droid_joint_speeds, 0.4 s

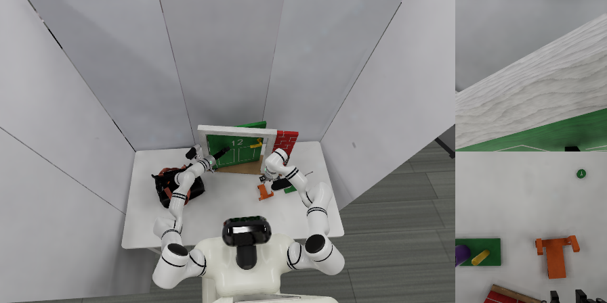R joints 57 100 -102 -72 -135 -102 28, 404 -161 163, 12 -1 -99, -23 97 -3, 25. L joints -39 -114 85 66 116 43 -201, 562 35 240, 66 -62 -43, 0 -57 82, 0. Camera -85 50 1371, 49 -1 -87, -6 -100 -2

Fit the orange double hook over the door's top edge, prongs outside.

[0.03, 0.02, -0.06, 0.77, 0.13, 0.22, -0.62, 0.56, -0.08, 0.09, 0.18, -0.09, -0.04, -0.18, -0.16, 1.00]
